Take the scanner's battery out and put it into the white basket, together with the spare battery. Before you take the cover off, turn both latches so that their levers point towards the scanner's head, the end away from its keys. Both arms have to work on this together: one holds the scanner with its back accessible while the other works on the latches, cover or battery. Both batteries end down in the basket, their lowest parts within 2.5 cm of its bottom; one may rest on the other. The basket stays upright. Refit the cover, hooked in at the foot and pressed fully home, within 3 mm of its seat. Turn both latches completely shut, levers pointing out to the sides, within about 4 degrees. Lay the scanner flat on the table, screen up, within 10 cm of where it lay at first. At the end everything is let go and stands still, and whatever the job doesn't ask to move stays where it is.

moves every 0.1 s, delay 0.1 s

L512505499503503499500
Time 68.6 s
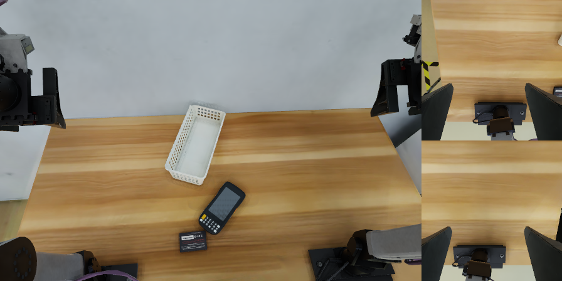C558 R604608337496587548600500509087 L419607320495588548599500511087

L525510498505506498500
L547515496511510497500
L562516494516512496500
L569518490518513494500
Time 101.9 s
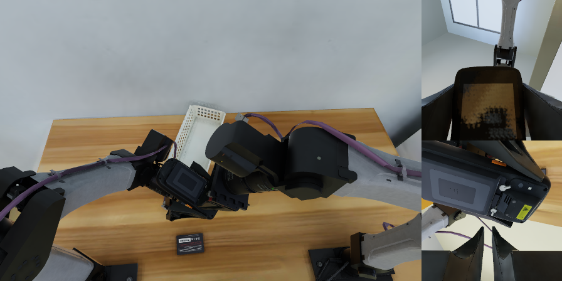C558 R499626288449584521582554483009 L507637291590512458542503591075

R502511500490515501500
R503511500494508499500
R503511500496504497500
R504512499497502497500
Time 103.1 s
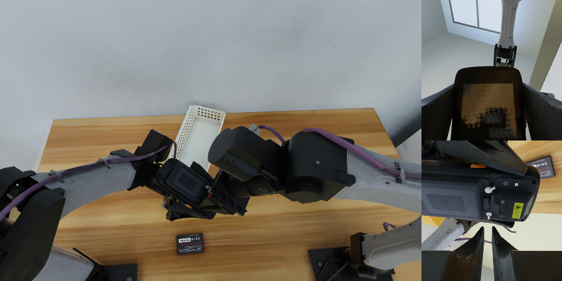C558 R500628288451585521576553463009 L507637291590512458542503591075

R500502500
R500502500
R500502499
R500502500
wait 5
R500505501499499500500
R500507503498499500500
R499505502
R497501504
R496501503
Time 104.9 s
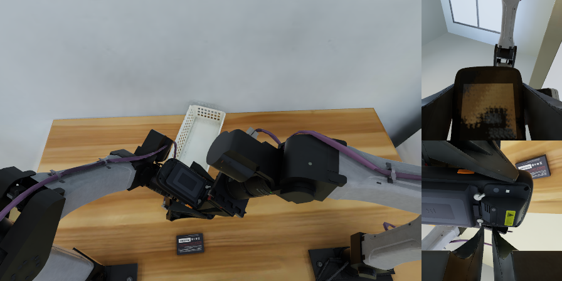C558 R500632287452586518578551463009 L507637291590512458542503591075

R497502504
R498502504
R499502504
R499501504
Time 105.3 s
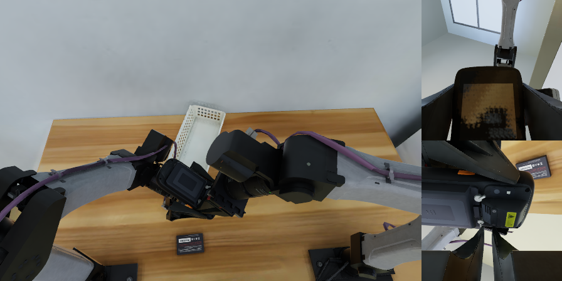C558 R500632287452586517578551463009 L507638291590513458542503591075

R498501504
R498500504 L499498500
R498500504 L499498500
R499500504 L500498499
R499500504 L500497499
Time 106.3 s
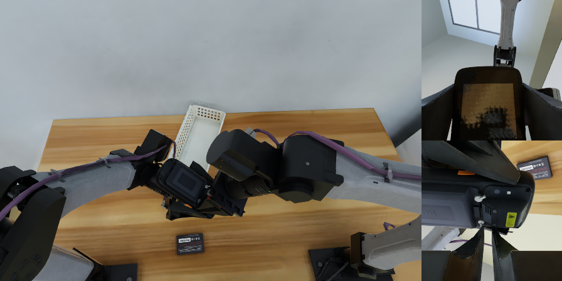C558 R499632288451585517577552463009 L507638292590513459541502591075

R500500502 L500498499
L500498499
L500498499
R501497501 L500498499
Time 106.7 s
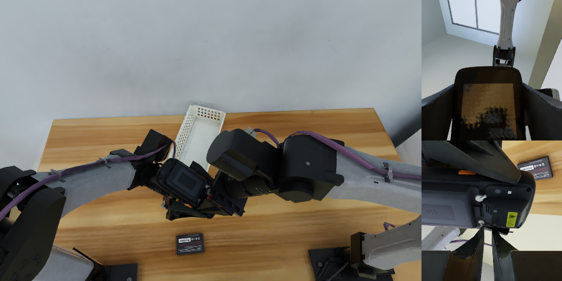C558 R499632288451585517577552463009 L507638292590513459541503591075

R503493501 L500498499
R502491503 L500498499
R500489504 L500498499
R499490504 L500498499
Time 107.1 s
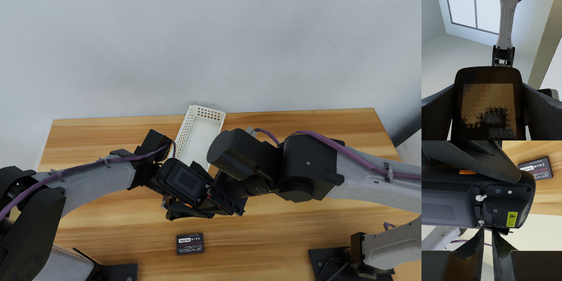C558 R499632288451585517577552463009 L507638292590513459541504591075

R498493504
R497496504 L500501499503500499490
R497498504 L500501499503500499490
R496499504
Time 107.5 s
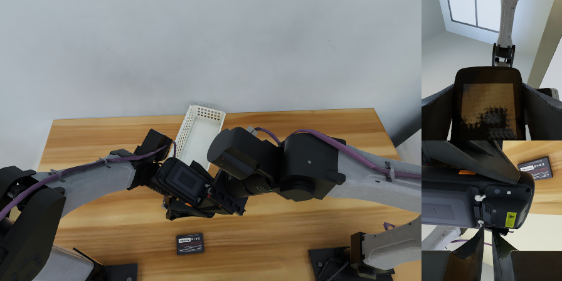C558 R500632288451585517577552463009 L507637292590512459541504591075

R496501504 L499501498
R496501504 L499501498
R497501504 L499501498
R498502504 L499502499
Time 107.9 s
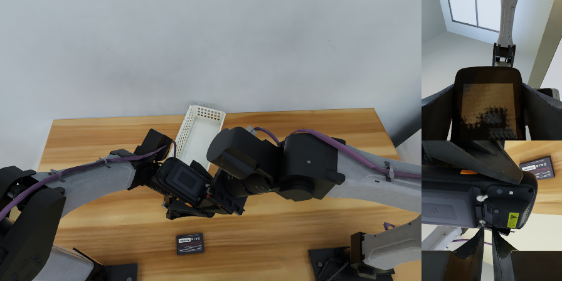C558 R499631288450585517577553463008 L507637292590511459541503591075

R498502504 L499502499
R498502504 L500501499
R498500505
R499499505
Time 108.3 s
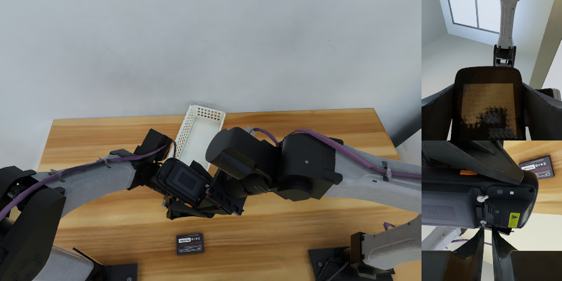C558 R499632288450585517577552463008 L507638292590513459541501591075

R500499504 L499499498
R500499504 L499499498
R500499504 L499499498
R500498504 L499499498
R500498504 L499498499
R500498504 L500498499
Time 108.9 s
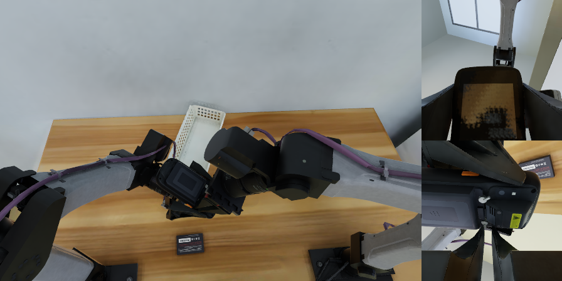C558 R498632288451585516577552463008 L507638292590513459541502591075

R500498504 L500498499
R501498505 L500498499
R501498506 L500498499
R501498506 L500498499
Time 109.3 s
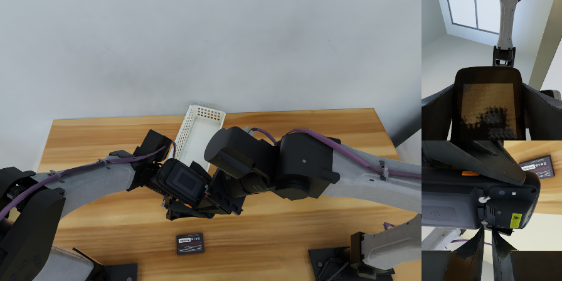C558 R498632288451585516577552463008 L507638292590513459541502591075

R502499507 L500498499
R501499507 L500498499
R501499506 L500498499
R501498504
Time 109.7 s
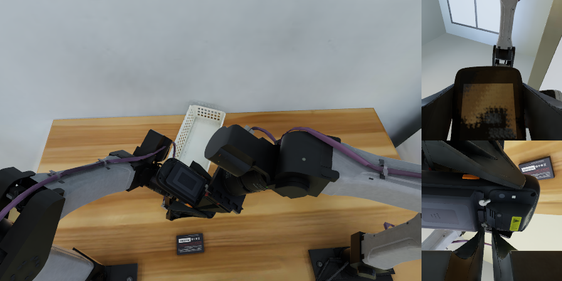C558 R498632289451585516577552463008 L507638292590512459541503591075

R501498504
R501498504
R501498504
R501498504
R501498504
R501498503
R501498503
R501498503
R501498503
R501499503
R501499503
R501499503
R501499503
R501499503
R501499503
R501499503
R500499503502497499492
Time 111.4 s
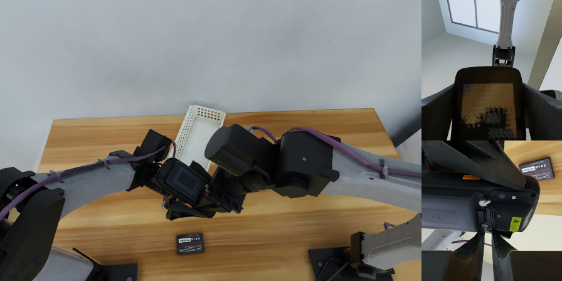C558 R498632289451585516577552463008 L507638292590512459541503591075

R499499503504494497492
R500501502505490496500
R500501502505489495500
R500501502506484495500
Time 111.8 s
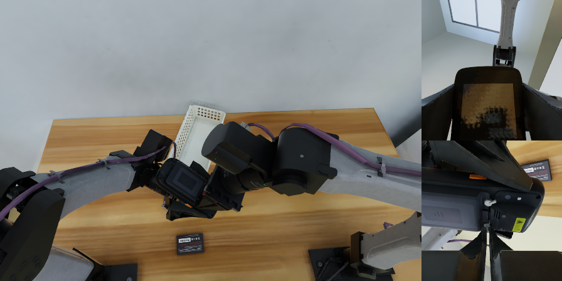C558 R498632289452586516581551469002 L507637291590512459541503591075

R501502503508480494499
R501502503509477494499
R501502503509476493499
R501502503510475493499
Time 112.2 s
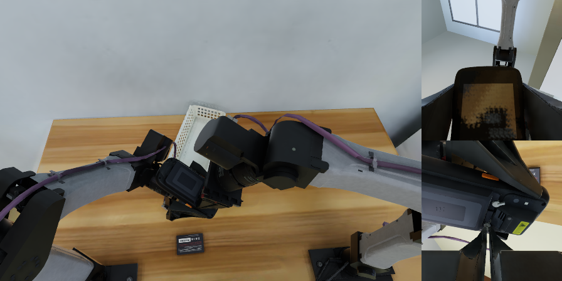C558 R498631289455588514588547489002 L507637291590511458541503591075

R500502503510475494499
R500502503511475494499
R500502503511475494499
R500502503512474494499
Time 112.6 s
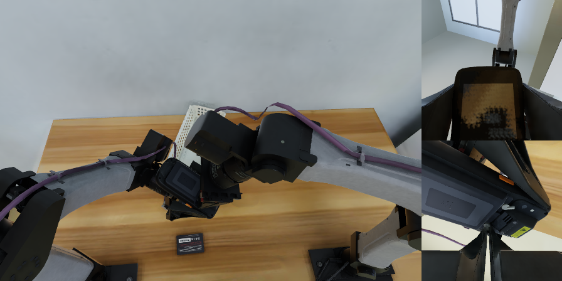C558 R498631289458590512590540515002 L507637291590511458542503591075

R500502503512474494499 L500502501
R500502503513474494499 L500502501
R500502503514474494499 L500502501
R500502503511481495499 L500502501
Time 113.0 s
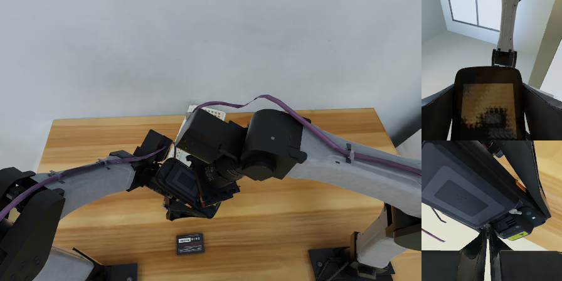C558 R499631289461591511586532540002 L507637291590511458542503591075

R500502503507488497499 L500502501
R500502503505492499499 L500502501
R500502503504495499499 L500502501
R500502503503495499499 L500502501
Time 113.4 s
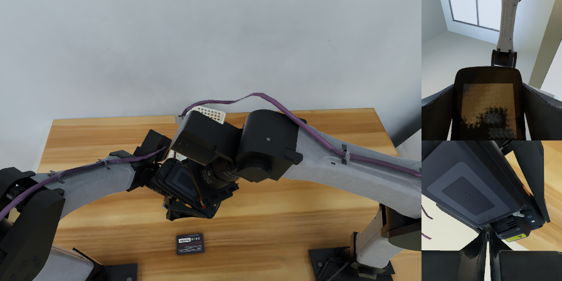C558 R499632289462592511582528550002 L507637291590511458542503591075

R500502503503496499499 L500502501
R499502503503496499499 L500502501
R499502503503496499499 L500502501
R499502503503496499499 L500502501
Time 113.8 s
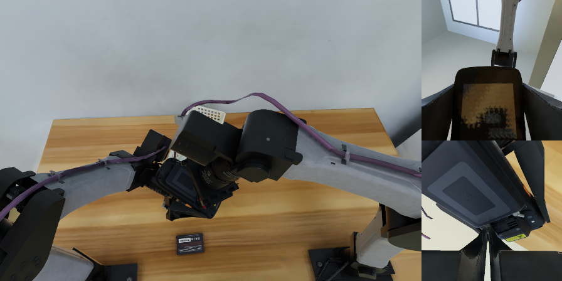C558 R499632289462592511582528550002 L507637291590511458542503591075

R499502503503496500499 L500502501
R499502503503497500499 L500502501
R500502503503497499499 L500502501
R500502503503497499499 L500502501
R499502503503497500514 L500502501
R499502503503497500508 L500502501
R500502503503497499505 L500502501
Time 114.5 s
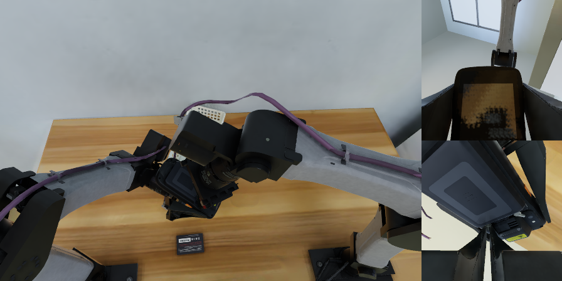C558 R498631289462592511581528551006 L507637291590511459541503591075

R501502505503498499500
R501502504502498499500
R501502504502498499500
R501502504502498499500
R503495503502498499500
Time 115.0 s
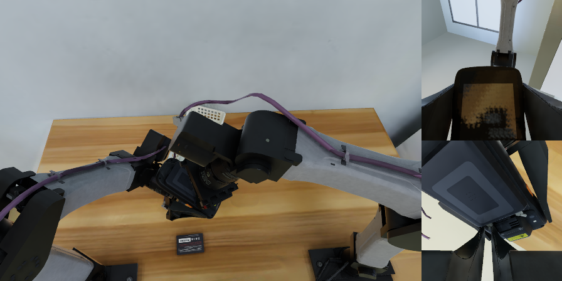C558 R498631289462592512581527552007 L507637291590512459541502591075

R506489502
R507487500
R506490493498497500500 L499500502
R499493481494494502500 L499503505499498503490
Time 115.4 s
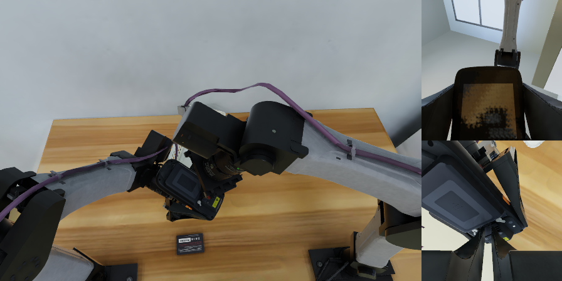C558 R501629295465591521584520550007 L507636290590510457543501590075

R495494475491493503500 L500504506500497503490
R494494473490492504500 L501505508502497503490
R493495472489492505500 L502506507501497504490
R493495471489492505500 L502507505500497505490
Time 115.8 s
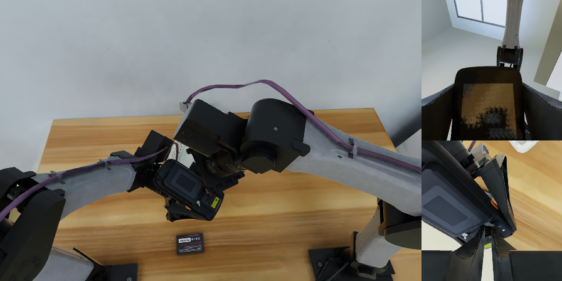C558 R502629297467591524585517550008 L506636290590508456544500590075

R493495471489493505500 L502507505500497505490
R493495471489493505500 L502507504501497505490
R494495474489494504500 L501507503501498504490
R495496476490494504500 L500505502501498503490
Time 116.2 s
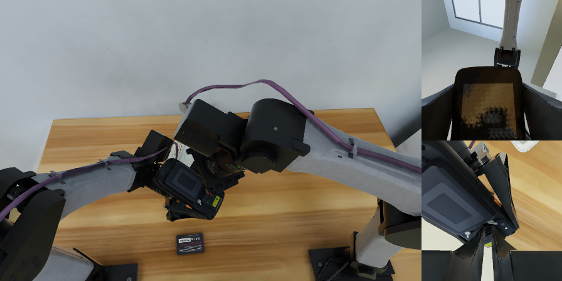C558 R502629296466591523584518551008 L507636290590509457543503590075

R496496481492495504500 L500504501
R498496486494497503500 L500502501
R499496491496498502500
R500496494497499502500 L499502499
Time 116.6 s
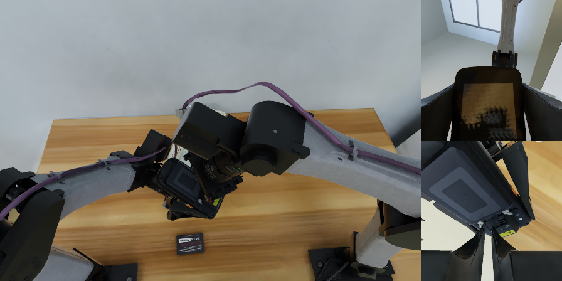C558 R501628292464592516581523553008 L507637291590512458542502591075

R501497497
R501497499 L499501498
hold
R501502502
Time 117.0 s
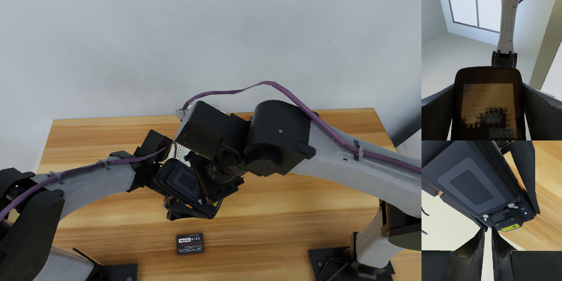C558 R501627290462591513580526554008 L507637291590512458542502591075

R500503502
R500503502
R501503502
R501503501
R501503501
R501502501
